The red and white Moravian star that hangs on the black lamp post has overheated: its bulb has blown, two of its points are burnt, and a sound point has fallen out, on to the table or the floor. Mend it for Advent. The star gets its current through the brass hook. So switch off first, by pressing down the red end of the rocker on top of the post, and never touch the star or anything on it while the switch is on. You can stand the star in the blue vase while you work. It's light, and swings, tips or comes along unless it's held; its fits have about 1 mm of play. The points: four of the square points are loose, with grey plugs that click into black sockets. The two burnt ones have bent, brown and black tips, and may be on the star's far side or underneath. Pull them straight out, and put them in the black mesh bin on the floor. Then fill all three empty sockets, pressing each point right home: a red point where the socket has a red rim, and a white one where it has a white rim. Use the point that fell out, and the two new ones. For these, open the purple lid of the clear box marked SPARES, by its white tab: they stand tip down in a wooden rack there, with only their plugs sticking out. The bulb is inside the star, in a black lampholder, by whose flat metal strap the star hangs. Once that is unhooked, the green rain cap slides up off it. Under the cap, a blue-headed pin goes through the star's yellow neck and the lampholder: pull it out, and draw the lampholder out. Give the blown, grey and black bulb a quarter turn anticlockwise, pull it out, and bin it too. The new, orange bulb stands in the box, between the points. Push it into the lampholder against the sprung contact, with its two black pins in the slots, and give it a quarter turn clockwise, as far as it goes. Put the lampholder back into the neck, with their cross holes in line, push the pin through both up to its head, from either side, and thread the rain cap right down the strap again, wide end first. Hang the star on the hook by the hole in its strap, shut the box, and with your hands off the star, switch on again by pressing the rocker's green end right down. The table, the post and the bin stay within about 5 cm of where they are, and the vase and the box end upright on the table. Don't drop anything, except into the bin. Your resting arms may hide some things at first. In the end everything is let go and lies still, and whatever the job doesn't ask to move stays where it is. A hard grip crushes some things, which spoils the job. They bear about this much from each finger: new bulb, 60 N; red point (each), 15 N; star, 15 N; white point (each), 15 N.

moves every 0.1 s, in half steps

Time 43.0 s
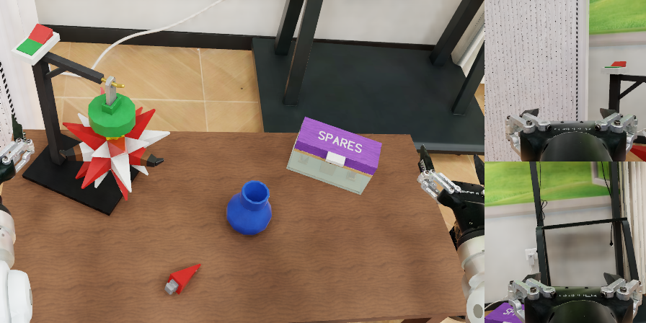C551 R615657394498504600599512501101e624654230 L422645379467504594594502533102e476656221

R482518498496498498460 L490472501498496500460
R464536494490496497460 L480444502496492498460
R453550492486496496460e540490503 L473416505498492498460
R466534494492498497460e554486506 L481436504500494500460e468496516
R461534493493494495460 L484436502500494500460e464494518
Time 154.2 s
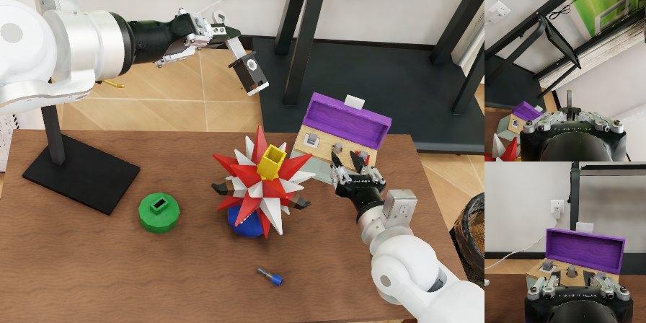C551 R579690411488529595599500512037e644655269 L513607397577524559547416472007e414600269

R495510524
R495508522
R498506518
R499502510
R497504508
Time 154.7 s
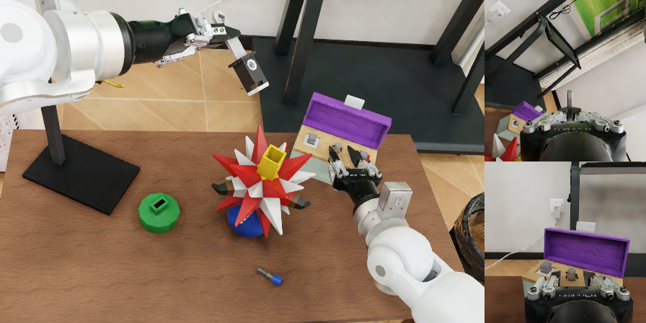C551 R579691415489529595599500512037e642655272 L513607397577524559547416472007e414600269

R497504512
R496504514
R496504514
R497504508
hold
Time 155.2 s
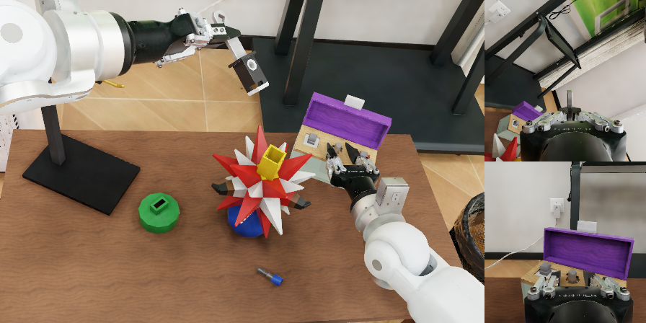C551 R578692418488529595599500512037e640656274 L513607397577524559547416472007e414600269

R498500500500500500464
R498500500500500500464
R500500500500500500475
R500500500500500500482
R500500500500500500482
R500500500500500500482
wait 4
R500480500
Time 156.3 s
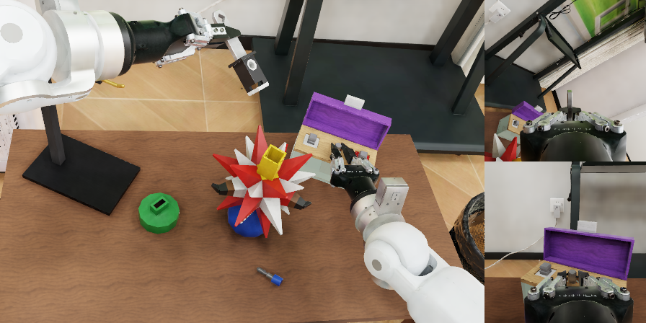C551 R578692418488529595599500512019e640656274 L513607397577524559547416472007e414600269

R500460500
R500432502
R500422502
R505424476
R510434449
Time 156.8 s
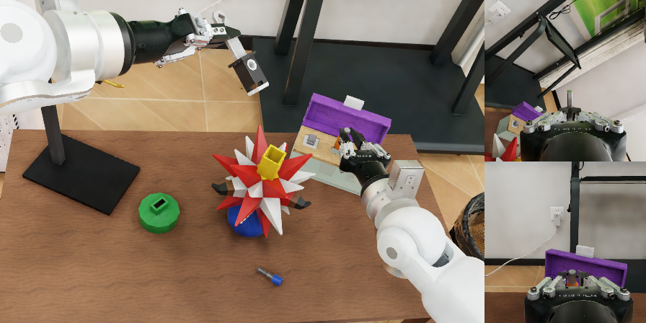C551 R579677415489529595599501512019e644654273 L513607397577524559547416472007e414600269

R514470429494500499490
R519496426488502501490
R523504426486504500490e517490440
R516502451492502501490e509494459
R523510458482506502490
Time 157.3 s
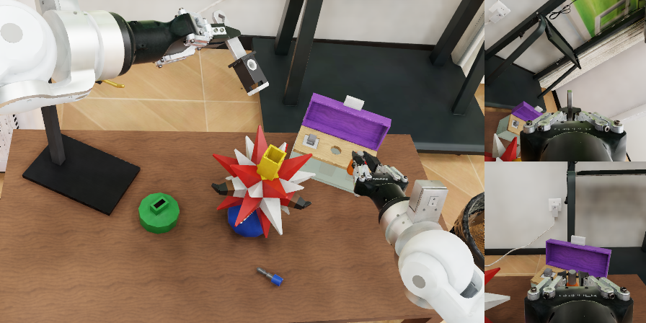C551 R583677399491539591600502509019e648652262 L513607397577524559547416472007e414600269

R536524452468508500490
R537518456466510502490
R538518466466510502490e508496515
R535518476466510502490e518492536
R538514482468510498490
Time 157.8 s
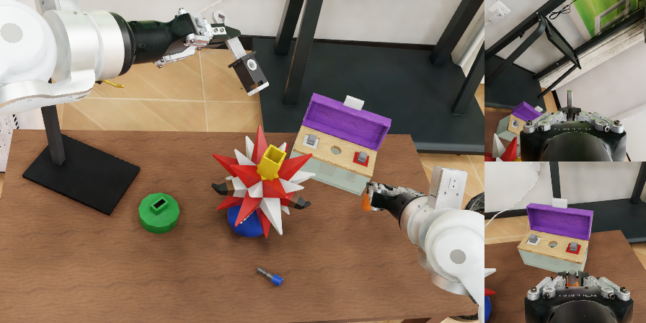C551 R591685388497568573600506499019e650650264 L513607397577524559547416472007e414600269

R536514486468510500490
R538516488466508500490e562446586
R543518493466508498490e555446583
R545518493466508496490
R541520495466510498490
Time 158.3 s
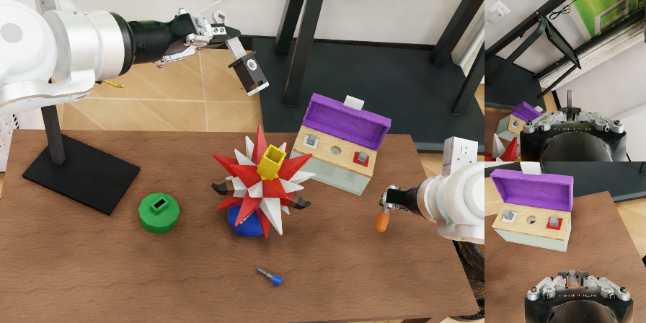C551 R598690382500587550599506490019e660642281 L513607397577524559547416472007e414600269

R541522497466510498490e520458569
R542524501466510498490e522452571
R546522505466510498490
R540526519464510498490
R536528534464510498490e504428601
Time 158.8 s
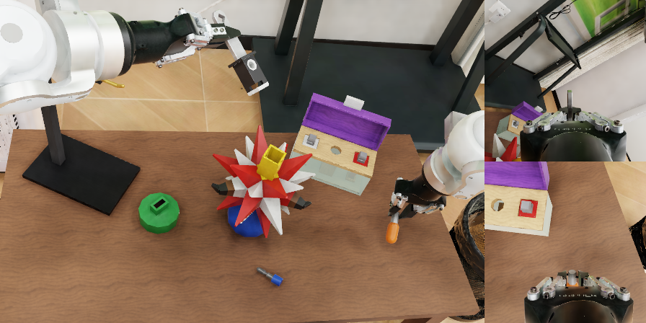C551 R605697381501599515598502481019e663631299 L513607397577524559547416472007e414600269

R532532536476508497490e503440575
R529532528490506497490
R513534510494502499490
R505528505496500500490
R505520507496500498490
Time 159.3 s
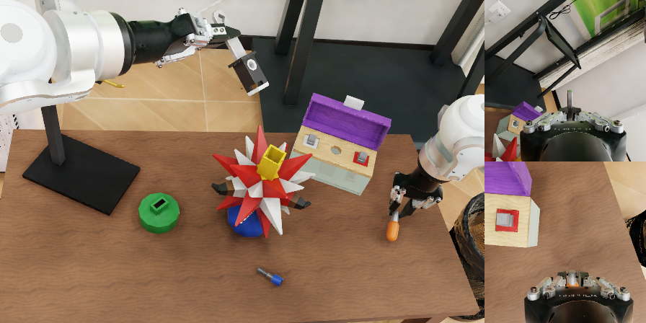C551 R609704385502600506597499477019e662624309 L513607397577524559547416472007e414600269

R504516502e506476519
R500514502e510472515
R508514501
R508516499
R508518497e507478509
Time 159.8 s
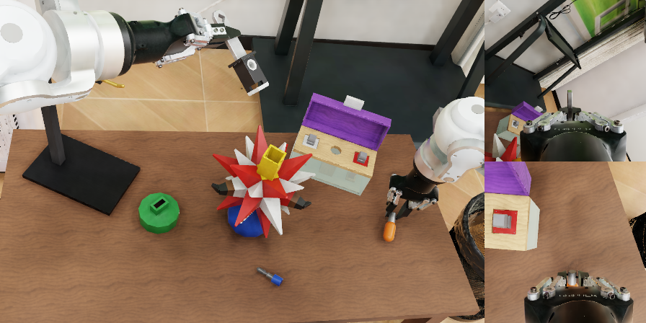C551 R608707386502600506597499477019e663620312 L513607397577524559547416472007e414600269

R506514497e509478509
R505508495
R505506495
R505506495
R505506495
R505506495
R505506495
R505506495
R505502495
R503496494
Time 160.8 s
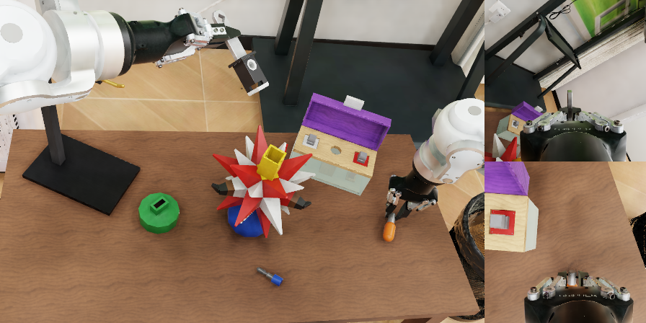C551 R609707386503600505597499477018e664618313 L513607397577524559547416472007e414600269

R503496494498500500521
R500498498500500500521e507482507
R502496502502500500518e507482507
R504496502502500500506
R500496502
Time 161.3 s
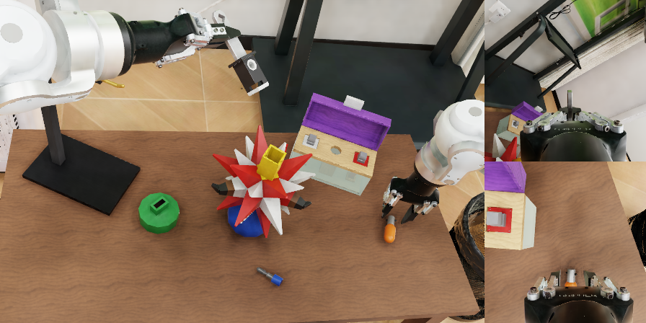C551 R609707385503600505597499477038e665615314 L513607397577524559547416472007e414600269

hold
hold
hold
R500464496506500499500
R497428492513500495500
R491446489527498495500
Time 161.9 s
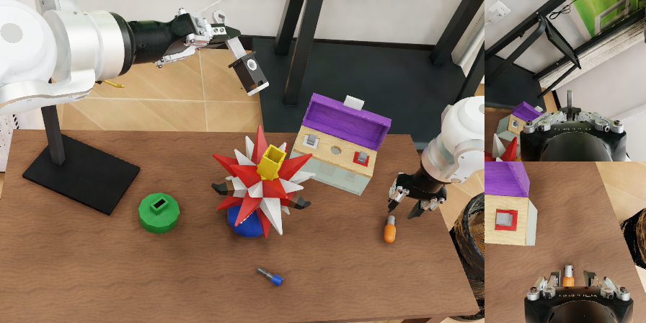C551 R610701384505600509597498476038e668613312 L513607397577524559547416472007e414600269

R488482484537498494500e540468464
R490510465533498492500e535476462
R492510463533496492500
R488510466533496494500
R490516463531496492500
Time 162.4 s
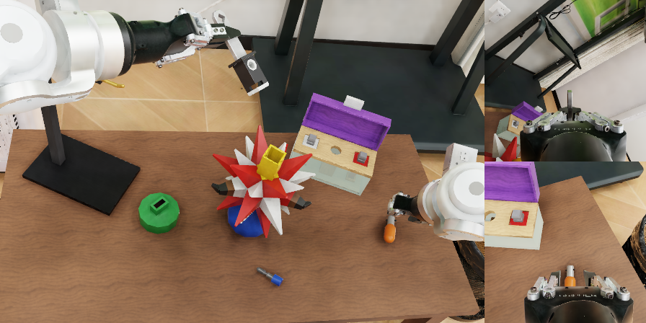C551 R609699382511590542597499476038e675609303 L513607397577524559547416472007e414600269

R488516464531498492500
R488518462531498494500
R488518462533498494500
R489520460531498492500
R489522460527498493500
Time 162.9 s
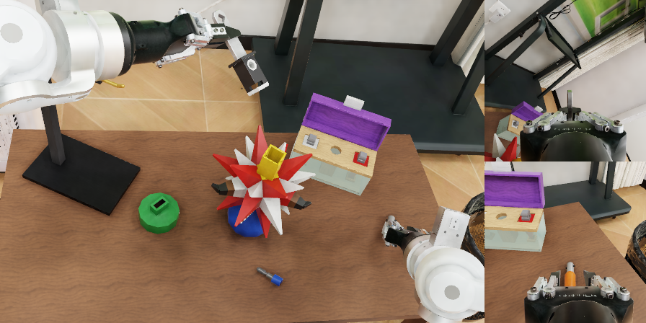C551 R607701377518567572597500476038e675615297 L513607397577524559547416472007e414600269

R490520469523498495500
R495518475519500494500
R497516477519500496500e487538476
R494514479521500496500e485540472
R501518478519502494500
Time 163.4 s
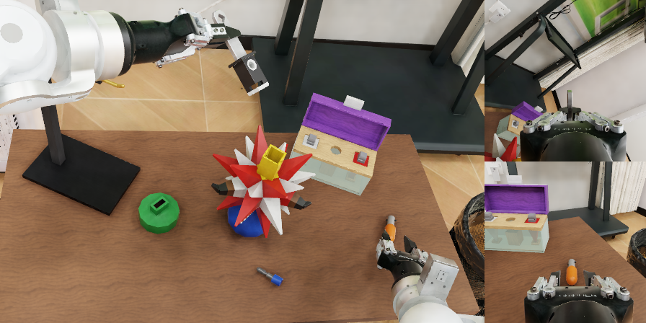C551 R606703374520549585597501477038e672623292 L513607397577524559547416472007e414600269

R498516484511500495500
R499514490
R500504498e499506490
Re499506490
hold
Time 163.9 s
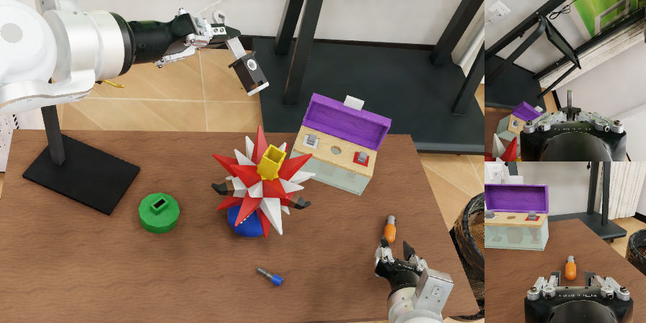C551 R606705372521547586597500477038e670627290 L513607397577524559547416472007e414600269

hold
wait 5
R503510512506502499500
R503516523510504499500
R506520521508506497500
R504516519508504497500e480532480
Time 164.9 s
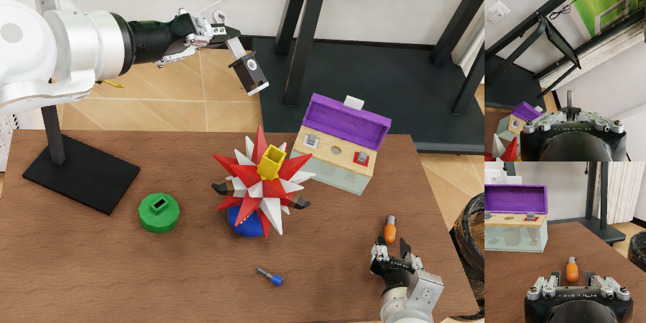C551 R606707376523541588597500475038e668630290 L513607397577524559547416472007e414600269

R503510512506504499500e487528474
R509512507
R505506511
R505506513
R504504515e498510484
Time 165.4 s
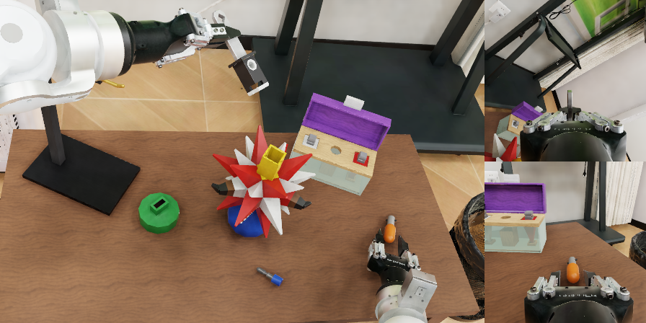C551 R607709379524540589596500474038e665634288 L513607397577524559547416472007e414600269

R504504515e496510481
R505504507
hold
R502500500500500500462
R500500498500500500462
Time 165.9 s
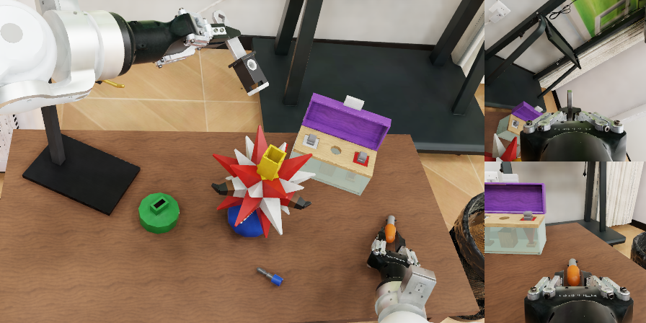C551 R607710381524540589596500473027e665635286 L513607397577524559547416472007e414600269

R500500498500500500474
R502500500500500500481
R502500500500500500481
R500500500500500500481
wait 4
R496470498502498500490 L500498500502502496494
R490440497502496502490 L500494500507506495494
R486424498504494502490 L498496502507506493494
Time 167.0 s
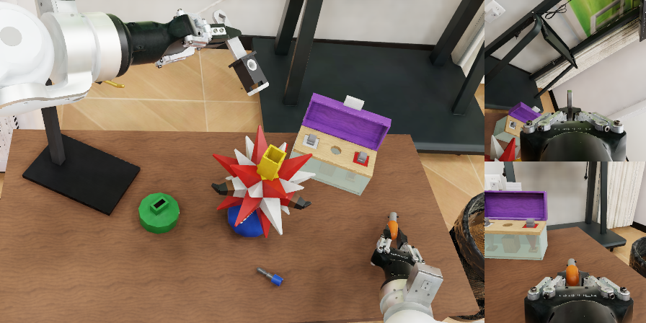C551 R606703379523539589597500475020e668633285 L514606397579520558544416469007e414600269

R470426499507488505490e521482478 L500492502507506491494
R455434493511482505490e519486472 L502494502507506493494e498488504
R451444484511480507490 L500494502507508493494e497484506
R451446484509478507490 L498494502507506493494
R449444486511478507490 L498496502507506493494
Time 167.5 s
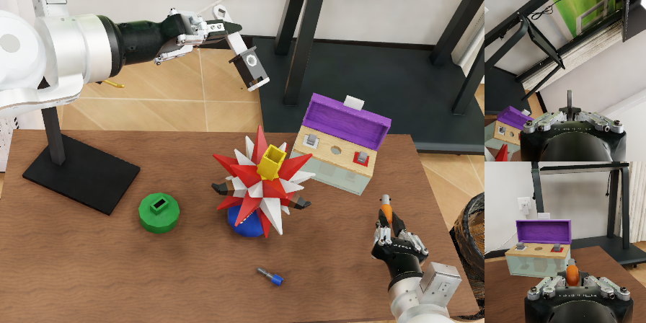C551 R596688378506531595599507491020e672627282 L514604397583511554537416461007e414599270

R449444486511478507490e514484485 L502494500507508493494
R448446484511478505490e514486485 L502498500507508493494
R451444484511480505490 L500496500507506493494e499488510
R449446486511480507490 L500496500505506493494e499484510
R449446486511478507490 L500494500507506493494
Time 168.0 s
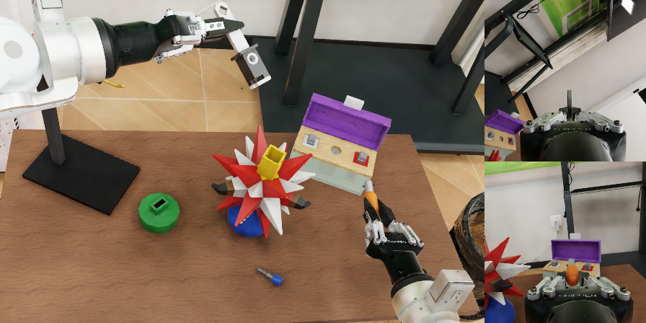C551 R584676375488522597599512509020e676624280 L515603397587503550529416455007e414598272

R449444486511478505490 L500494502507506493494
R449442486511478505490 L502496500507508493494
R447442486511478507490 L500498500507508493494
R449442486513478508490 L500498500507506491494e502490516
R449442488513480508490 L500496500507506493494e500486516
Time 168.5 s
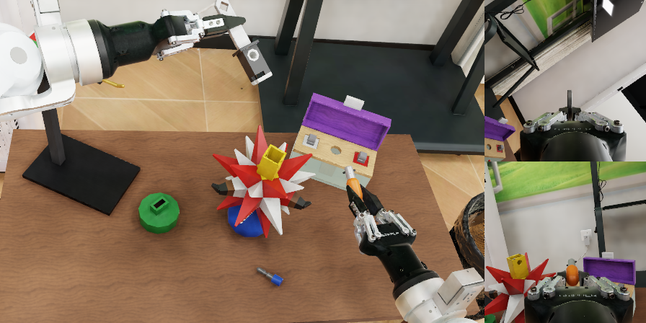C551 R571662371468512594594516530020e678619281 L515600397589494545521418447007e416599275

R449444488511480505490e504494496 L500496500507508495494
R447440486513478508490e504494496 L500494502507508493494
R453442486513478508490 L502496500507506493494
R453444486511480505490 L500496500507506493494
R451440488513480506490 L500496500507508491494e506492521
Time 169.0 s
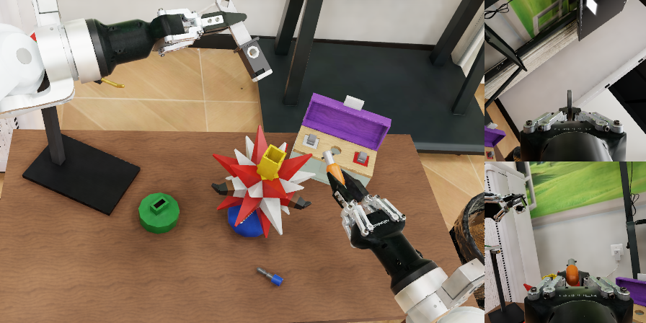C551 R557648367449499586585517550020e679617282 L516598396591485538511421440007e417600279

R449438488513478508490 L500496502507508493494e505488523
R451440490513478508490
R451438490513480506490
R451438488513480506490e494510503
R449440492511480507490e489518505
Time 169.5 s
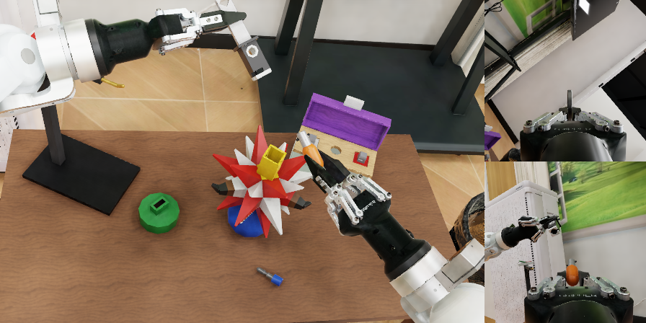C551 R544634364434488574572515567020e678617284 L516598397592482535508422438007e418598282

R456448499509484507490
R462454500509488505490 Le496482504
R474466501508492503490 Le496478504
R479474508504494502490
R482480514
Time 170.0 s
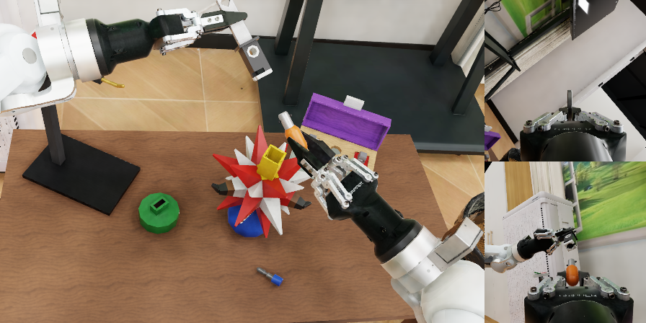C551 R536626364428482567566514574020e676620287 L516598397592482535508422438007e417596283

R484482516
R486484513
R489486509
R489486509 Le496482502
R489486509 Le496480504
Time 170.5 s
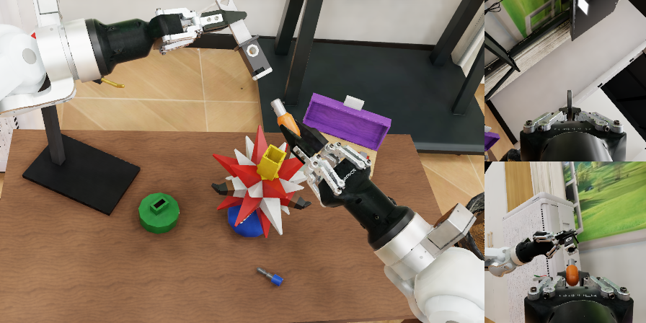C551 R533623367428482567566514574020e674622289 L516598397592482535508422438007e417595283

R491486509
R493490507
R498494504
R500496502
hold
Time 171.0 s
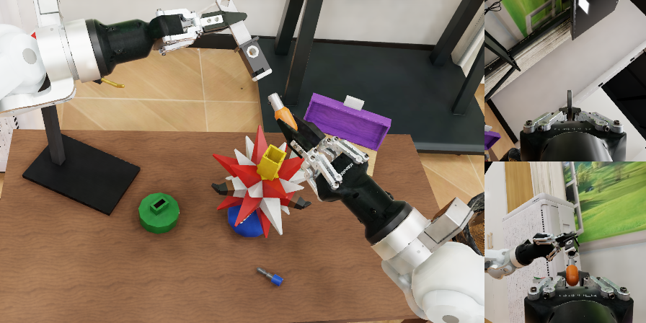C551 R532622367428482567565514574020e673623290 L516598397592482535508422438007e417594283

hold
hold
hold
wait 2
R498496504
R493492507
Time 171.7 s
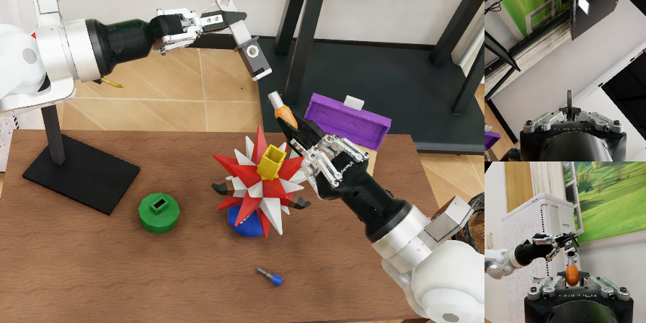C551 R532621368428482567566513574020e673623291 L516598397592482535508422438007e417594283

R493490507500502500490
R493490507
R491486505498502502490
R493486505
R491488505
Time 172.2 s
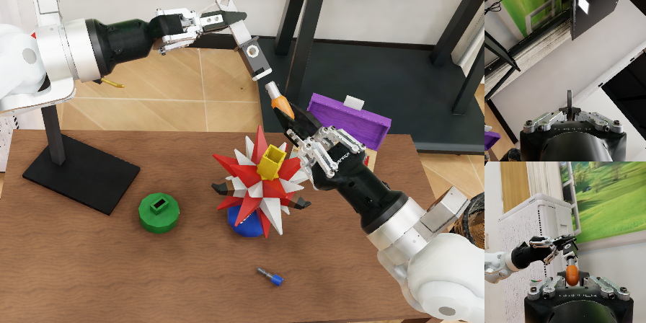C551 R531619370429482568567514573020e671625292 L516598397592482535508422438007e417594283

R491492507
R491494507
R491498507
R493500509
R493500509
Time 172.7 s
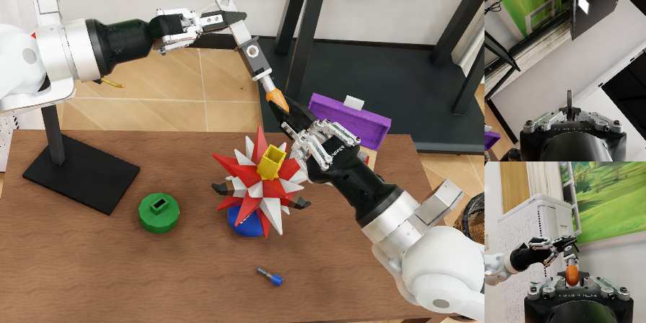C551 R529618372429482568567514573020e669626294 L516598397592482535508422438007e417594283

R491496509
R491492507
R493490509
R493490509
R491490511
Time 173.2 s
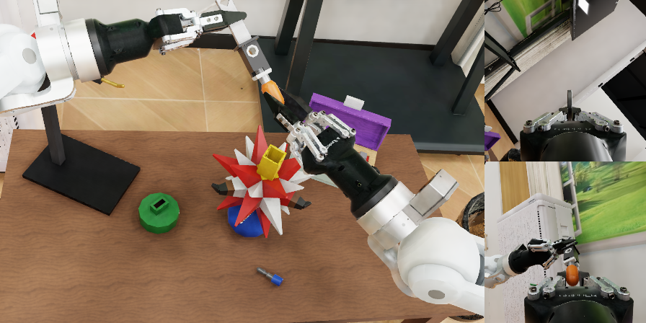C551 R527617374429482568567514573020e668627296 L516598397592482535508422438007e417594283

R491490511
R491490509
R491490509
R491488511 L504502496
R500500500 L507504495
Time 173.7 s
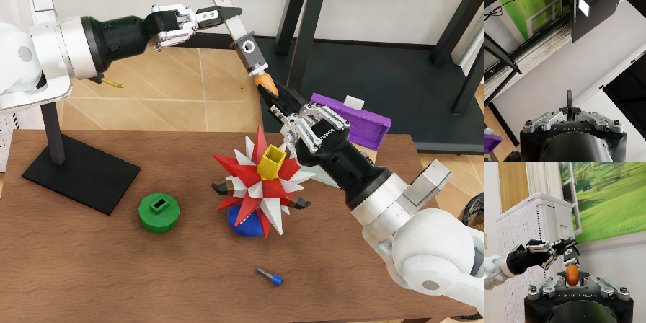C551 R525615376429483568567515573020e666629298 L514597398591482536509422438007e417593283

R500500500500500500490 L511504491
L511506491
L509504493
L511504491
L511504491
R498496502 L509504491
R496496502 L509504491
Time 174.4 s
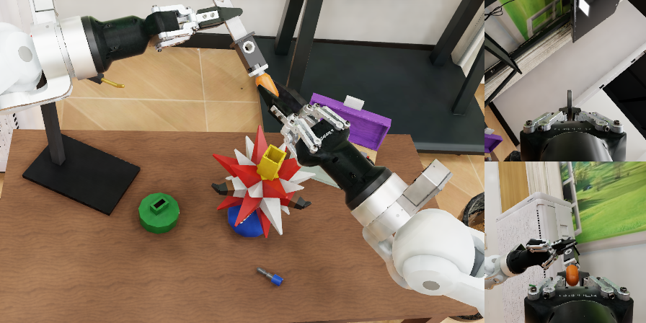C551 R525616376429483568567515573020e666629298 L514597398592482536509422438007e417593283

R500496504498498504490 L511504491
R503496506493494509490 L511504491
R505498509488490513490 L513504491
R505498511486486516490 L513504491
R505498511482484520490 L513504491
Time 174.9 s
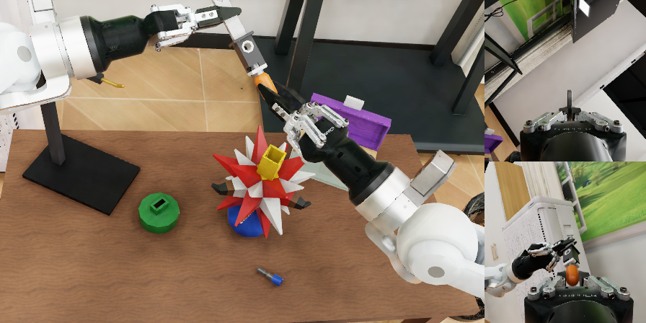C551 R524615376424483563557530577020e667627298 L514597398591482536510422438007e417593283

R505500509481484522490 L513504489
R505500509481482522490 L513504489
R503500508479482522490 L513504489
R503502508479482522490 L513504489
R501502506479482524490 L513504489
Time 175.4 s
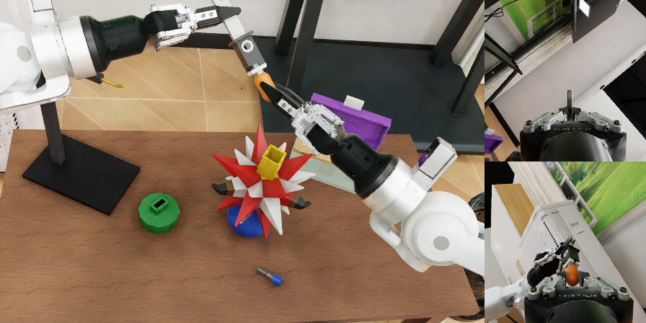C551 R524615375418477553534554577020e667627297 L514597398591482537510422438007e417593283

R501502506477482524490 L513504489
R499502506477480522490 L513504489
R499502506479480522490 L513504489
R500502504479482522490e481526494 L513504489
R498502504477482524490e479528493 L515504490
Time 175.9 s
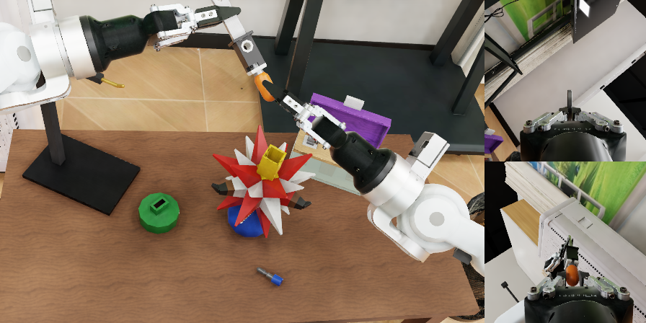C551 R524614374415470542507573567020e664631297 L514597398591482537510422438007e417593283

R498502504477480524490 L515504490
R498504504477480524490 L515504490
R496504502477480524490 L515504490
R496502502479482522490 L515504490
R496502500480482520490 L515504490
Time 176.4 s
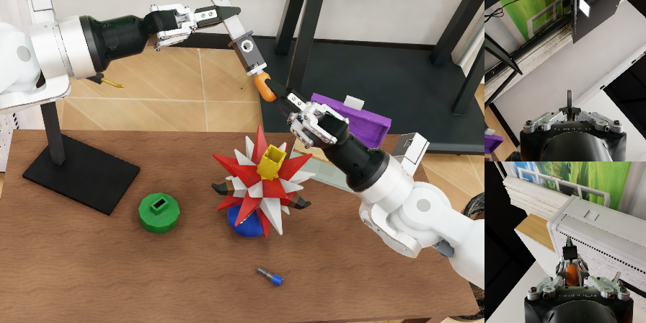C551 R524614374415459534480584550020e660635298 L514597398591482537510422438007e417593283

R496502500482482520490 L516504488
R496500500482484518490 L516504488
R494500499484486516490 L513504489
R494500499486486516490 L513504489
R496500500486486515490 L513504489
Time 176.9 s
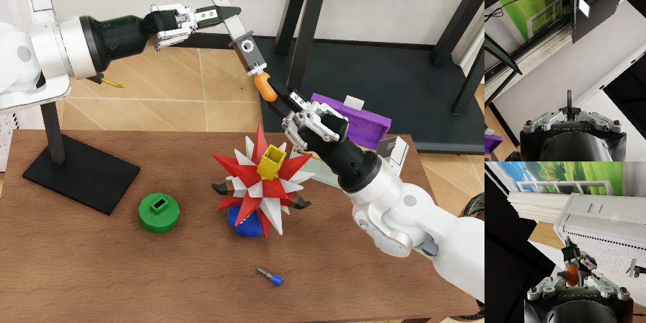C551 R525613374418451529460586533020e655639298 L514597398591482536509422438007e417593283

R496500498488488513490 L513504489
R494498497489490511490e480518496 L513504489
R494500499489490511490e480518496 L513506491
R496500500488490513490 L513506491
R496500498488488513490 L515506492
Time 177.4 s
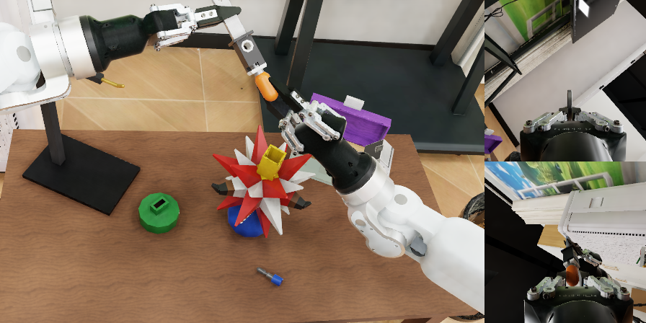C551 R525612374421446527450584522020e652642298 L514597398591482536509422438007e417593283

R494500497488488513490 L515506492
R500500500500500500490 L513506491
R500500500500500500490 L513506491
R502498498 L513506491
L511506491
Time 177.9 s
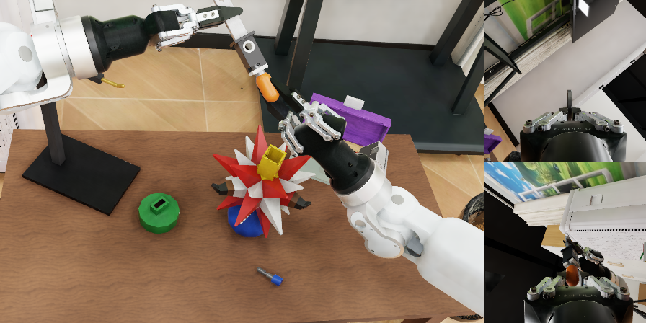C551 R525612373422443526446582516020e651642299 L514597398592482536509422438007e417593283

L511506491
L511506491
R500500500500500500517 L511506491
R500500498500500500517 L511506491
R500500498500500500515 L509506493
R500500498500500500505
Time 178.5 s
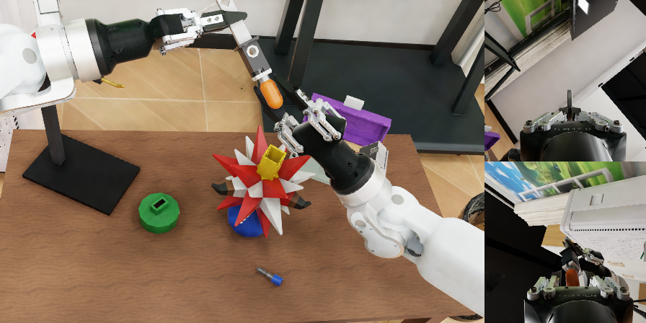C551 R525612373422443526446582516035e652642298 L516598397592482535508422438007e417594283

R518518482
R534536464
R542550455500500496500
R526534471
R521538472507502489500
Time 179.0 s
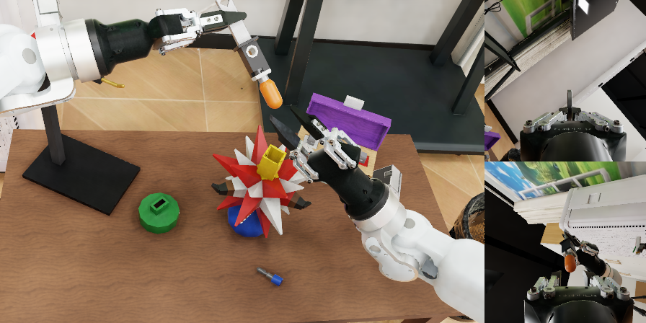C551 R532619366421445525447583518036e657640293 L516598397592482535508422438007e417594283

R524548465514504482500
R524548471510504481500
R520546470515504478500
R520552466521504472500
R524560465522504470500
